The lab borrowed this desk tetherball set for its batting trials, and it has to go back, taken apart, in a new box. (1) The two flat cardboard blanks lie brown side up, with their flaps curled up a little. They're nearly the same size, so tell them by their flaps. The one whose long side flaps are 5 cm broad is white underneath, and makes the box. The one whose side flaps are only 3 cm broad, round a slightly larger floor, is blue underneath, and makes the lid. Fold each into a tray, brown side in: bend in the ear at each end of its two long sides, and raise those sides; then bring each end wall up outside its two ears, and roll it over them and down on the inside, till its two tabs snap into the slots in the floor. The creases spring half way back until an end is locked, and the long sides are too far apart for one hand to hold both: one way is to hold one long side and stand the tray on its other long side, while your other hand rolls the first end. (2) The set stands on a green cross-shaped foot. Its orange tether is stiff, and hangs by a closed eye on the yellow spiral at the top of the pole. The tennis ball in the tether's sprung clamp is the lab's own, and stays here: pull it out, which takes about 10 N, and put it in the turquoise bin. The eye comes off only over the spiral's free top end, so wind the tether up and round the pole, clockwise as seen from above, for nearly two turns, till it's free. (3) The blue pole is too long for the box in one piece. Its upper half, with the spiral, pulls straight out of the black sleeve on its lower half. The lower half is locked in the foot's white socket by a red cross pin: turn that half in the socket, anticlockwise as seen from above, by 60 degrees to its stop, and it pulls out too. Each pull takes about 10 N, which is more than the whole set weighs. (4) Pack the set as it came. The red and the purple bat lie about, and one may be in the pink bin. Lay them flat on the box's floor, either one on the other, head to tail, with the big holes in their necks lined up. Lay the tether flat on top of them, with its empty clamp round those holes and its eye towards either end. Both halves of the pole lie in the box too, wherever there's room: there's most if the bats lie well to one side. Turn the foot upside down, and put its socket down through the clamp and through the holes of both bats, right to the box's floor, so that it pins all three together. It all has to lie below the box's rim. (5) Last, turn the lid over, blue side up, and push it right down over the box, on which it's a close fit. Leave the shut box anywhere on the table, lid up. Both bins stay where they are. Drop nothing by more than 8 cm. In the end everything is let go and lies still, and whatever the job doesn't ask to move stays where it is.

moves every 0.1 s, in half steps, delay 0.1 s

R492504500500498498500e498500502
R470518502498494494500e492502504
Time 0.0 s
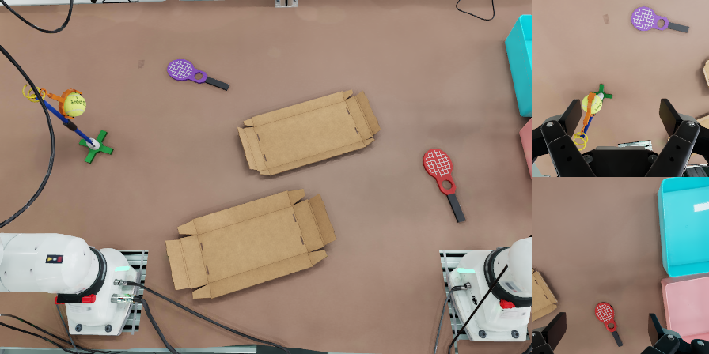C570 R642646408501600495598498481088e636592295 L387651410497600505598505479088e376590287

R434538503496488488500e482502508
R392564504494480480500e470504514
R354586502494472470500e458506515
R320606493497464462500e446508517
R290618477501454456500e436510513
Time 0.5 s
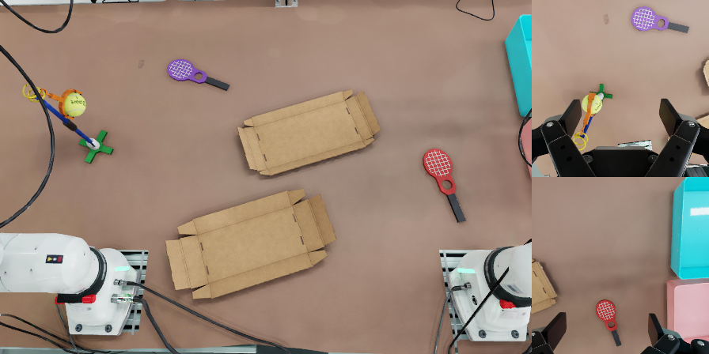C570 R624656407509599491599490493088e631592296 L387651410497600505598505479088e376590287

R269626457505446452500e428512507
R251630428511436450500e420512497
R331590446510454466500e444508493
R323590425516448468500e442508483
R309594399522436468500e436508473
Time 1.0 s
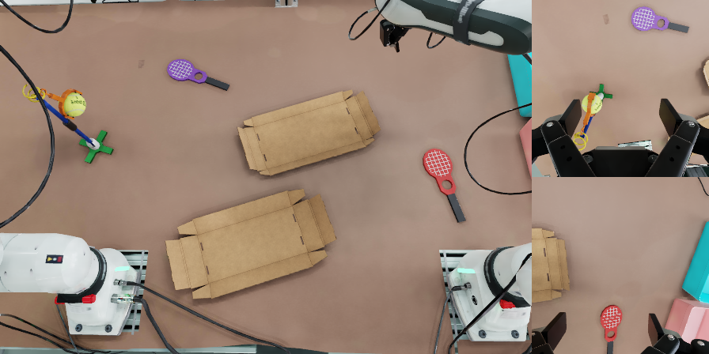C570 R578680396537593502589464527088e617595298 L387651410497600505598505479088e376590287

R270612353528420466500e425510459
R324586375524438474500e442508465
R320592343526432478500e439510457
R323594319528422482500e439510447
R311608269530406486500e435512433
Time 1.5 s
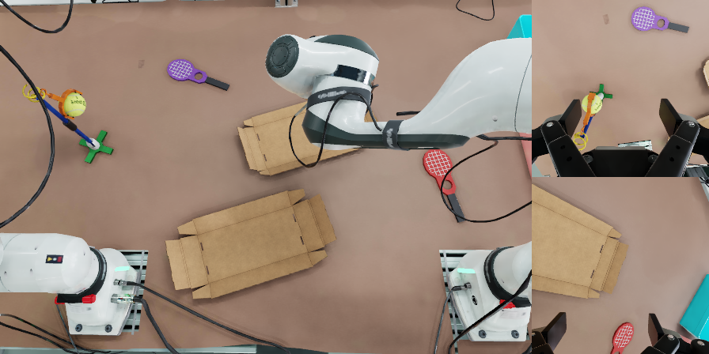C570 R539699369545583533562445556088e604597291 L387651410497600505598505479088e376590287

R365580318522430490500e453508447
R381582290522428494500e457510439
R397582279520420498500e463510433
R406592241518410500500e463510423
R443568301514434500500e475508440
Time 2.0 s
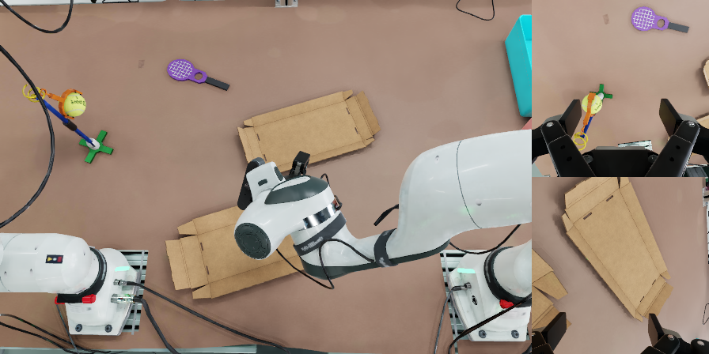C570 R510717324523575562524434571088e594600280 L387651410497600505598505479088e376590287

R463566295512436502500e481508438
R477562306508436504500e485508440
R489566298506432504500e489508440
R507562306504438504500e491508440
R514550342504450504500e495506450
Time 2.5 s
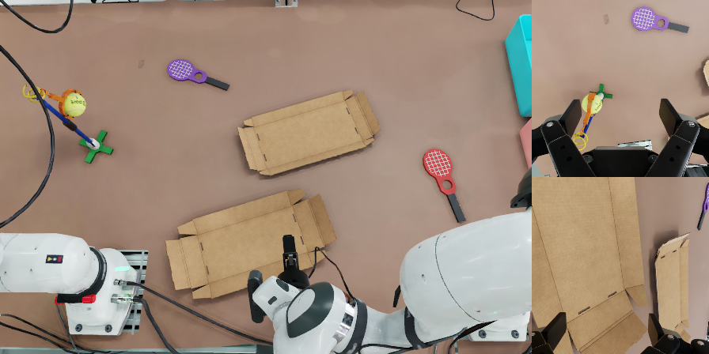C570 R504732280493572569491431571088e589602267 L387651410497600505598505479088e376590287

R511530400502466504500e498504468
R503512456502482504500e502500486
R494502492502490504500
R490498506500496504500
R492498506
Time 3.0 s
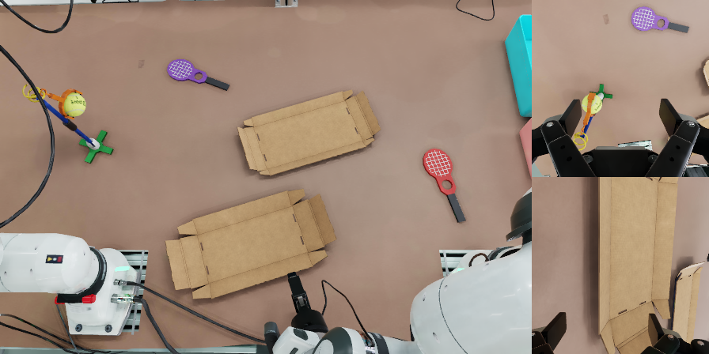C570 R507737263481571568478430568088e588603261 L387651410497600505598505479088e376590287

R492500506
R492498506
R494498506
R498500504
hold
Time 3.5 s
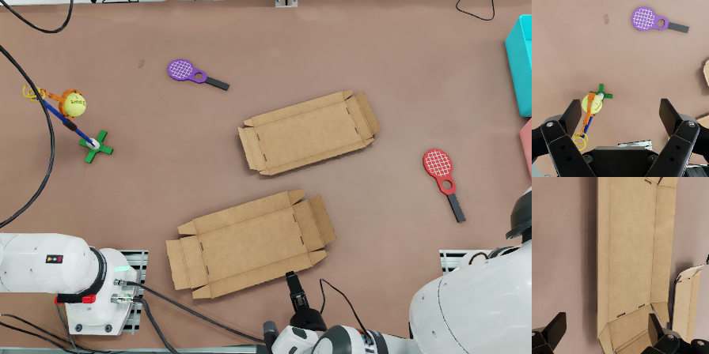C570 R506737263480571567478430568088e588603261 L387651410497600505598504479088e376590287

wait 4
R500496500
R500496500
R500496500
R500496500
R500496500
R500496500
R500496500
R500496500
hold
hold
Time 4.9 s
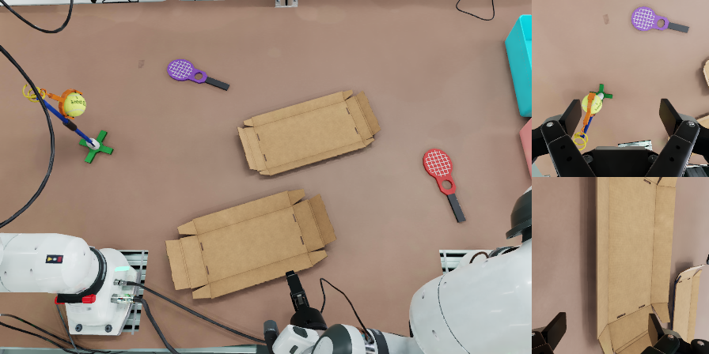C570 R506737263479571567479430568088e588602262 L387651410497600505598504479088e376590287

hold
hold
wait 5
R496528510500500500460
R492554520500500500460
R492556520500502500460
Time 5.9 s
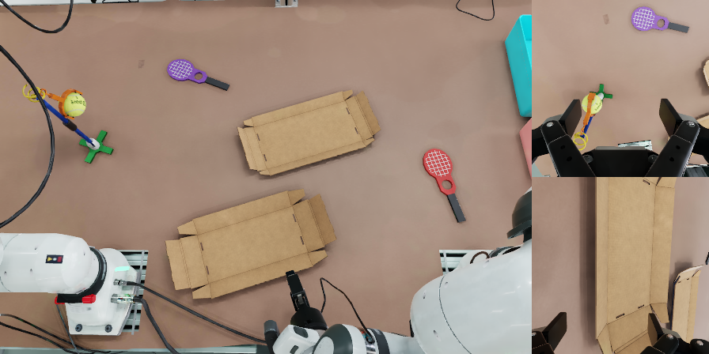C570 R506737264479571567478429567079e588603262 L387651410497600505598504479088e376590287

R488574522500504498469
R484580522498504498484
R480580520498504498493
R478564514
R476554512
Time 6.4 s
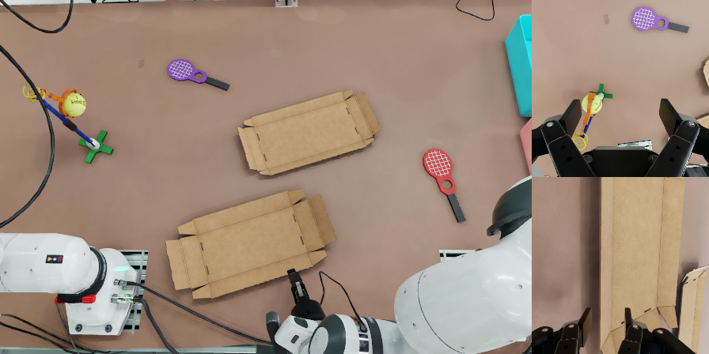C570 R506746268479570568478429567039e584606262 L387651410497600505598504479088e376590287

R474546514
R476542514
R478540516
R478540516
R478538516
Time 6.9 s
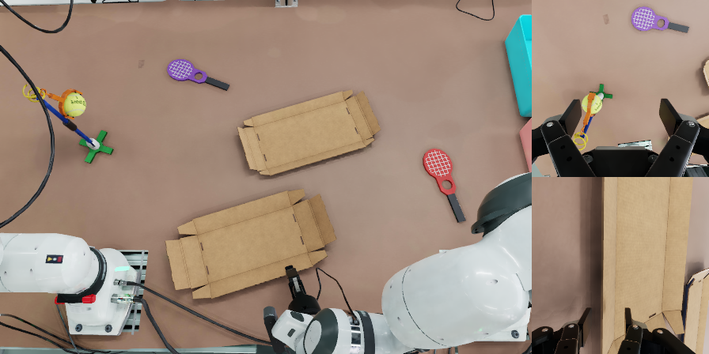C570 R505750271479571568478429567039e581609263 L387651410497600505598504479088e376590287

R480536512
R480536512
R480536514
R482534512
R482532508
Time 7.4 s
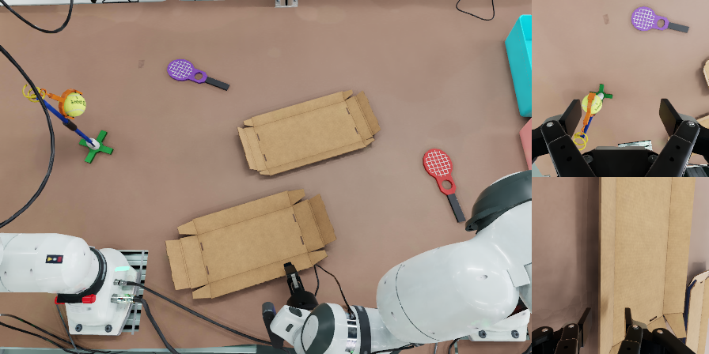C570 R504752273479571568478429567039e579610264 L387651410497600505598504479088e376590287

R484530506
R484528502
R484526502
R484526502
R486524502
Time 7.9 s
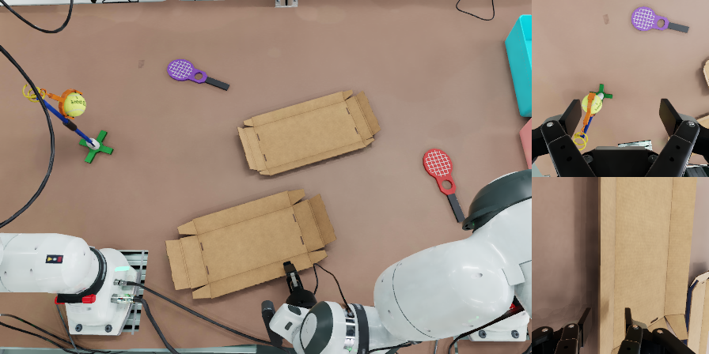C570 R503753274479571568479429567039e578610264 L387651410497600505598504479088e376590287

R490518502
R494512500
R500512500
R502512500
R502512500
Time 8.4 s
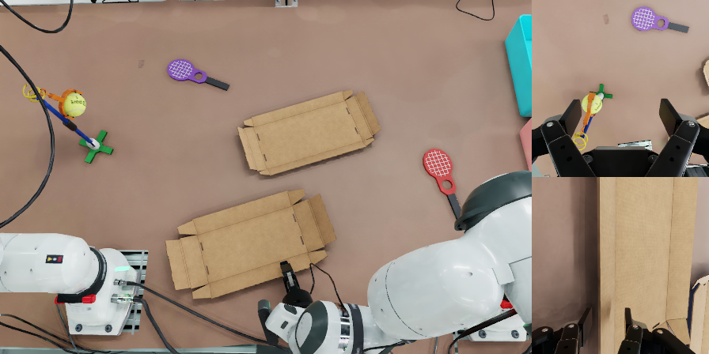C570 R501755274480571568479429568039e577612264 L387651410497600505598504479088e376590287

R506504494
R508496488
R508490486
R510484486
R506484496
R504484504
R504486510
R504486510
R502486514
R500486516
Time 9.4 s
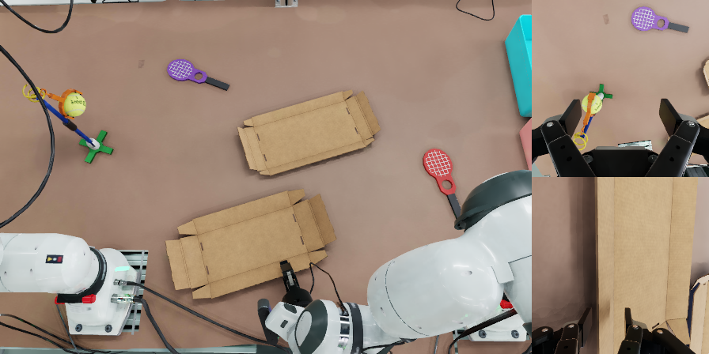C570 R501755274480571568480429568039e577612265 L387651410497600505598504479088e376590287

R500486520
R498486522
R500486516
R500486510
R502486506
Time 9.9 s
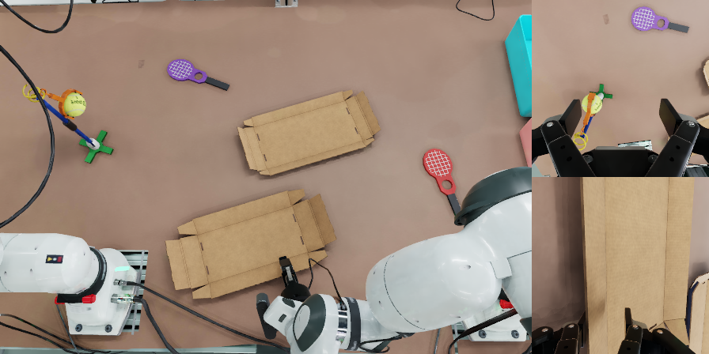C570 R501755277480571568481430568039e577612266 L387651410497600505598504479088e376590287

R502486504
R502486504
R502486504
R502486504
R504486504
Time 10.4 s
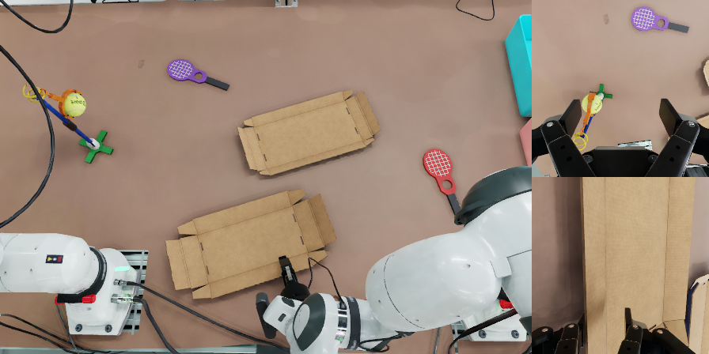C570 R501755277480571568480430568039e577612266 L387651410497600505598504479088e376590287

R504486502
R504486500
R506488500
R508492498
R508496498
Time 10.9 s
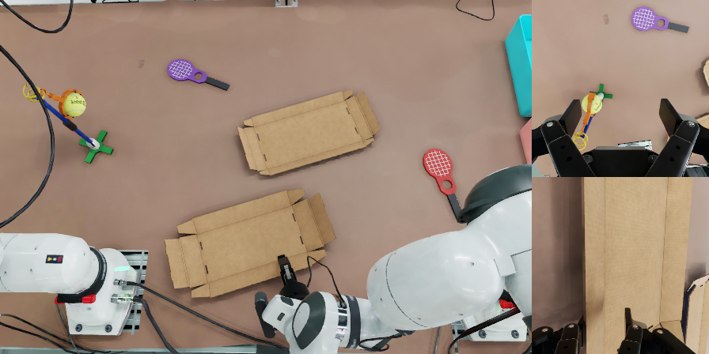C570 R500753278480571567479430568039e578611266 L387651410497600505598504479088e376590287

R508500498
R504502498
hold
hold
hold
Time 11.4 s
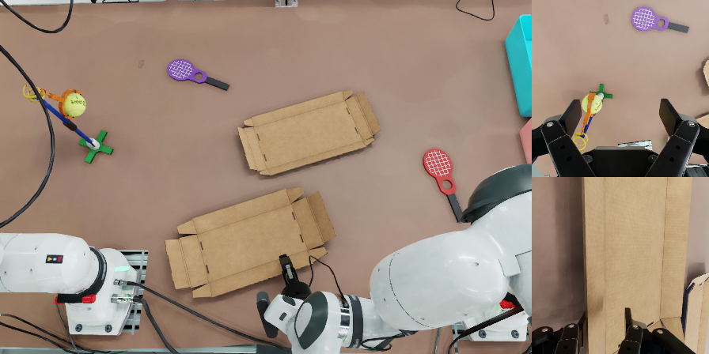C570 R501753278480571568479430568039e578611266 L387651410497600505598504479088e376590287

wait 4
R500500498500502502460 L514512476500514500460
R500500498500502502461 L529524454498528500460
R500500498500502502462 L533526448498530500460
R500500498500502502477 L541530433500536500460
R500500498500500500493 L545530421502540498460
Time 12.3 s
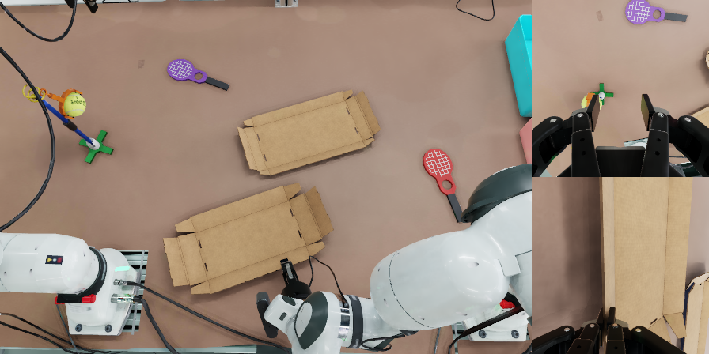C570 R501753278480571568479430568005e578611266 L390655407496600503595505469047e377590285

L539524427502536498460
L539526421502538498473
L541530419502540498489
L537526431502534496500
R524494498488506498496 L539530425502536496500
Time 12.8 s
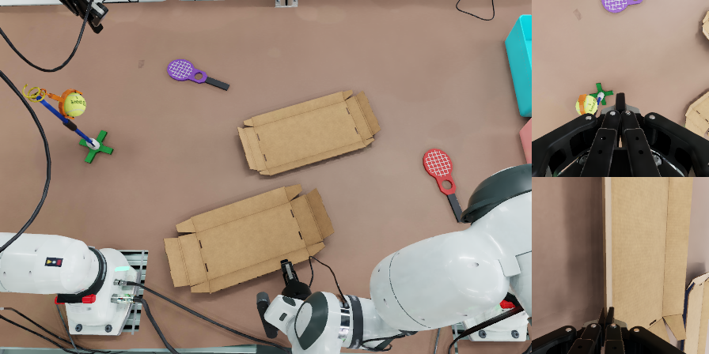C570 R501753278480571567479430568004e579610266 L398660395496600503585505447000e377588276

R550488501474510498496 L543532421502540496500
R556484503472510496496 L537528431502536496500
R572474513466512496496 L539530427502538498500
R584468515464512493496 L541530423502540498500
R574472513468510492496 L537526433502534496500
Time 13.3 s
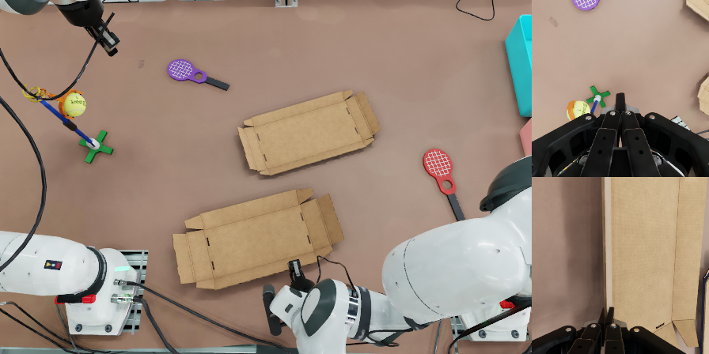C570 R507752276484580557484441579004e584606269 L405666384497600502570503429000e377588267

R580470511468508492496 L539528429502538496500
R586472509464510491496 L541530425502540496500
R574478507468508494496 L535524432504534496500
R580478509468508496496 L539528429504536496500
R588480509464508495496 L541530423504540496500
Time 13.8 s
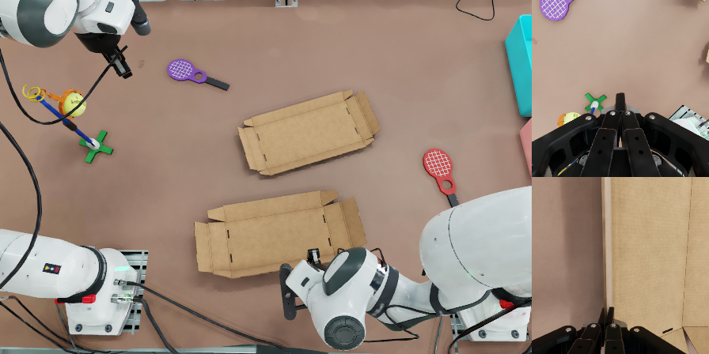C570 R520749277492592539489460591004e596598273 L412672373498600501552502415000e376588259

R578484507470506496496 L535524432502536496500
R570484511474506496496 L531522438502532496500
R564486509478504498496 L527518444502528496500
R562488505476504498496 L527518448502528494500
R562488505476504498496 L529520446504528494500
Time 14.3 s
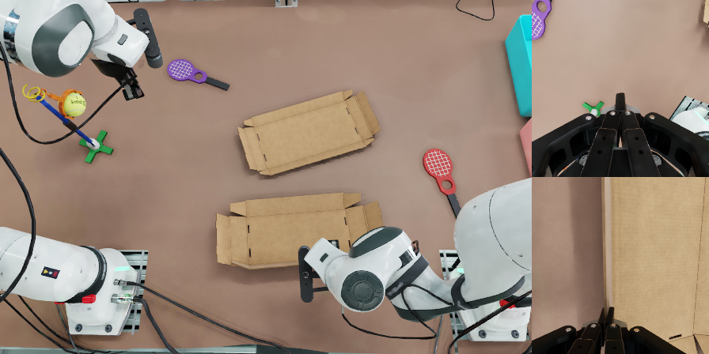C570 R532748277497598521495479598004e606593274 L418677363498600500534501406000e374589253

R558488509480504500496 L527518450504526496500
R550488511484502500496 L523514452504524496500
R546488511484502502496 L521512456504522496500
R544490509484502502496 L521510458502520494500
R542490511486502502496 L521512460502520494500
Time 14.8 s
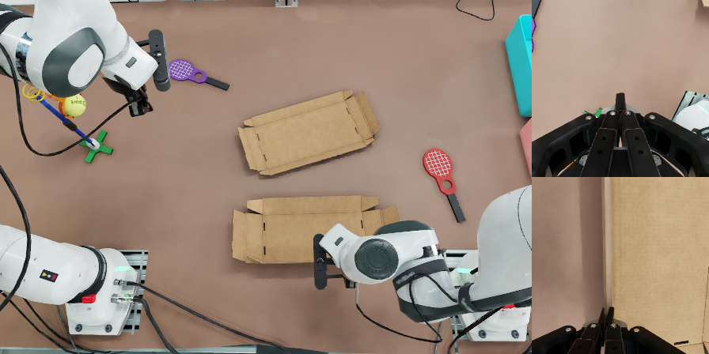C570 R542747277500600507500493600004e613590272 L422681356498600500520500402000e372590250

R542490511486500500496 L521512460502520496500
R530490510492498502496 L529520446502530496500
R518490512 L539526431502538494500
R510492512 L535524434502534494500
R504498510 L537526431504536494500
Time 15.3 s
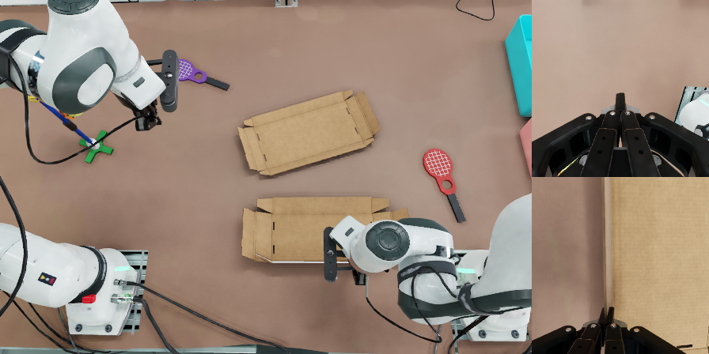C570 R547747277501600500502500600004e617589270 L428685349499600498503498400000e370591248

R502506510 L537528427504540494500
R502508510 L531524436502534494500
R500512510 L535526430502536494500
R500518510 L537528429502540494500
R500518510 L533524438502534494500
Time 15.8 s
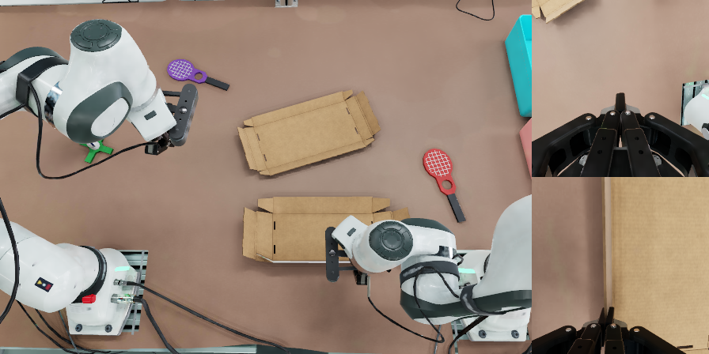C570 R548747277500600500502500600004e618589270 L435691338499600498480497402000e367592245

R498518508 L535526434502536494500
R498516508 L537528431502540494500
R498516508 L531524438502534492500
R498516508 L533526434500538492500
R498516508 L535528430500540492500
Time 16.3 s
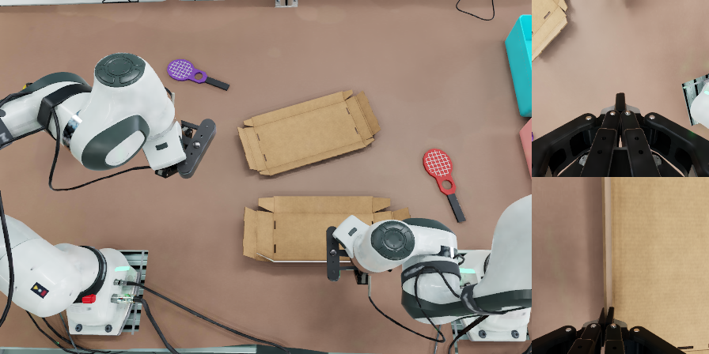C570 R548748277500600500502500600004e617589270 L442696326500600496458497409000e364592245

R496514508 L529524440500534494500
R496510504 L533526434500536494500
R494506502 L537530431500540494500
R492500500 L533526440500534494500
R492496500 L537532437500536494500
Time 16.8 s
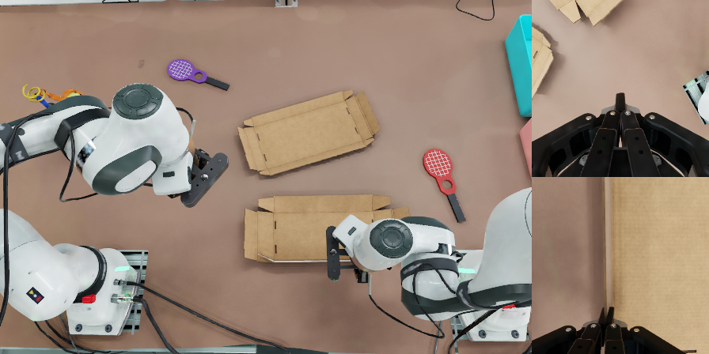C570 R549750278500600500500500600004e615590272 L448702315500600495438496421000e362592246

R492496500 L541536435498540494500
R496496500 L537532445498536494500
L541536439496538494500
L543538435496540494500
L537534443496534496500
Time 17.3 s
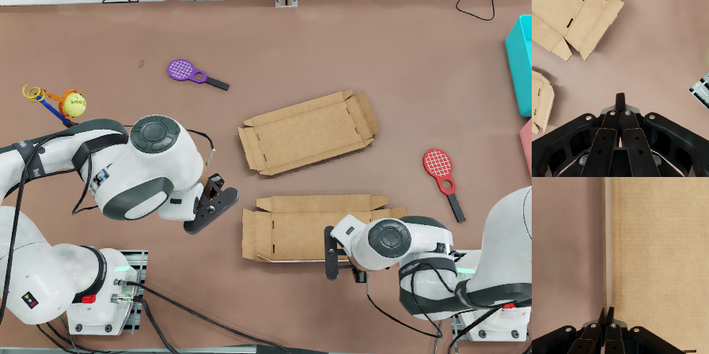C570 R547750278499600500500500600004e615590272 L455707304501600495422498438000e361591248

L541538437496536496500
L545540433494540496500
L539534443494534496500
L541536437494536496500
L547536433494540496500
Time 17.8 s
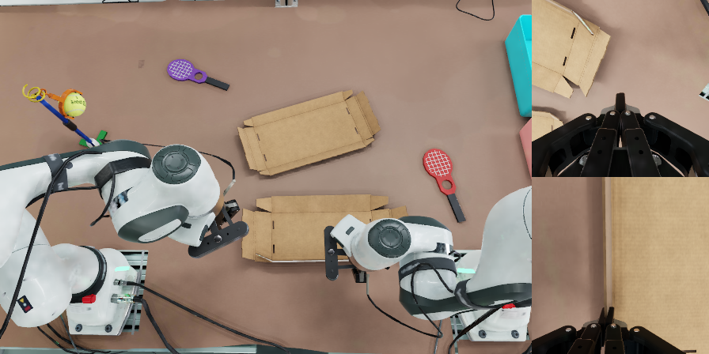C570 R547750278500600500500500600004e615590272 L461713293501600493410498457000e365590253

L543528441496534496500
L547530439494536496500
L547528441494534496500
L547526443494534496500
L537520457494524498500
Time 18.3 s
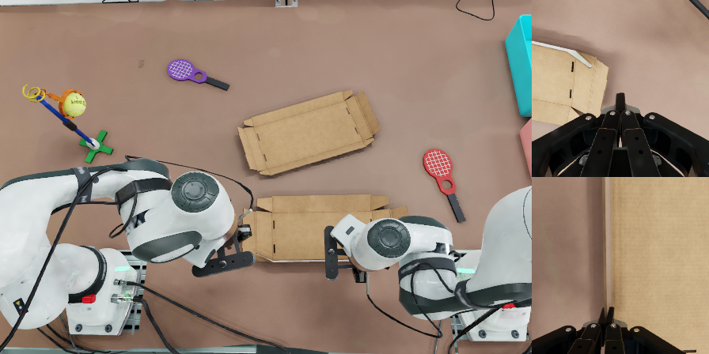C570 R547750278500600500500500600004e615590272 L467719283501600492402499479000e371589257

L535516460494520498500
L530514466494518496500
L530512466496518496500
L526510468496516496500
L524508470496514498500
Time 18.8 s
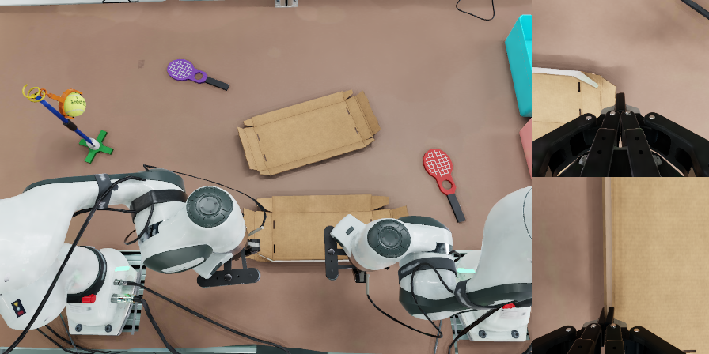C570 R548750278500600500501500600004e615590272 L471722277500600490400499491000e376588260

L522508474496514498500
L522508476496512498500
L522508476496512498500
L520508478496512498500
L516504482498508498500
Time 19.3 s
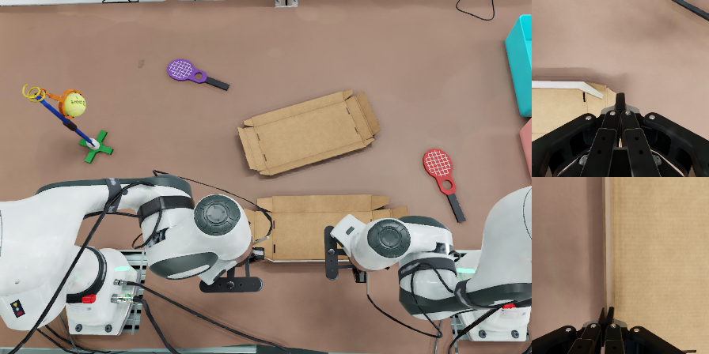C570 R548750278500600500501500600004e615590272 L474724273499599489400499498000e379588262

L514502488498506498500
L512500492
L510500494
L510500494
L508500494
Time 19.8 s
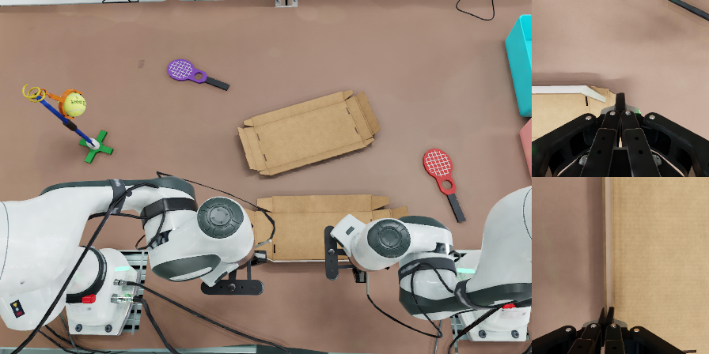C570 R548750278500600500501500600004e615590272 L475724272499599489400499500000e380588262

L506500494
L504500496
hold
hold
hold
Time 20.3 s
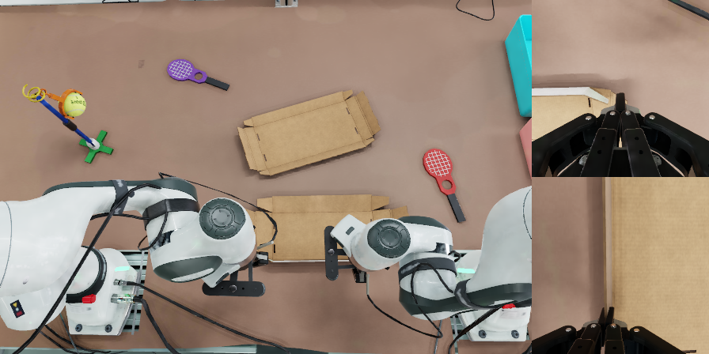C570 R548750278500600500500500600004e615590272 L476724272500599488400500501000e381588263

hold
L512526498
L526554496
L536578495
L530574496
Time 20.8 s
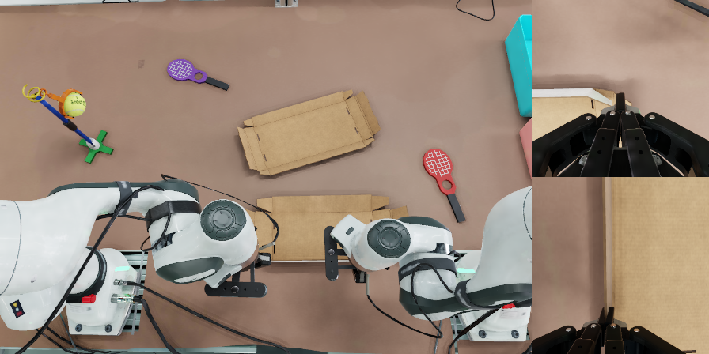C570 R547750278500600500500500600004e615590272 L478727271501599488400502502000e384589264

L530580500
L532584506
L530578508
L522580508
L514580510
